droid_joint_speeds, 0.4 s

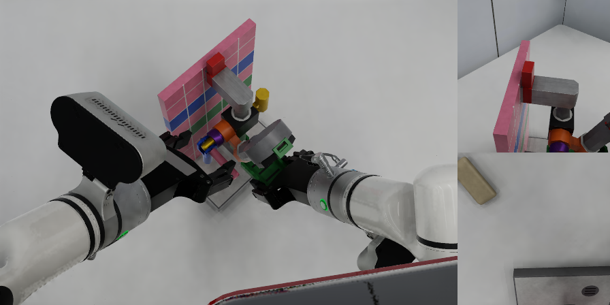R joints 34 98 -154 -101 9 55 239, 331 -44 108, 48 32 -82, -56 83 0, 46. L joints -6 -107 112 122 -39 -63 10, 326 49 233, 48 -57 -67, -72 -69 7, 58. Camera 100 55 831, 35 -6 -93, -16 -99 0

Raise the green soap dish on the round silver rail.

[0.03, -0.15, -0.02, 0.01, 0.12, -0.23, -0.15, 1.00, 0.00, 0.00, 0.00, 0.00, 0.00, 0.00, 0.00, 0.05]
